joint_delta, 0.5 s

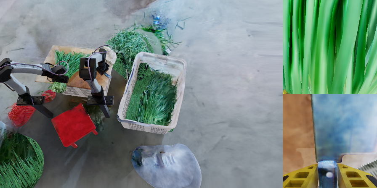R joints -5 88 47 -46 -4 -55, 245 -291 402, 6 7 -100, 76 -65 0, 22. L joints -64 92 52 -40 -16 -54, 169 39 410, 32 -1 -95, -14 -99 -3, 60. Camera -612 -613 1703, 45 0 -89, 0 -100 0

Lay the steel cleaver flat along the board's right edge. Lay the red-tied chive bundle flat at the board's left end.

R503479502473503500478 L504469510497459499460
